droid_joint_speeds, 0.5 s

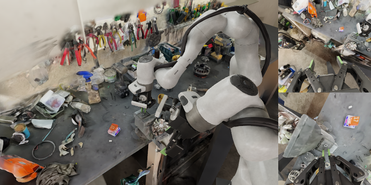R joints 15 17 12 -121 -3 137 -63, 518 -44 129, 0 2 -100, 100 4 0, 15. L joints 4 -63 7 -161 0 126 11, 346 356 397, 48 -2 -88, -2 -100 2, 88. Camera 324 808 997, 20 -74 -64, -96 -27 1

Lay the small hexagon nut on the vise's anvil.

[0.02, -0.03, 0.00, -0.03, -0.04, -0.01, 0.05, 0.83, 0.00, 0.00, 0.00, 0.00, 0.00, 0.00, 0.00, 0.00]
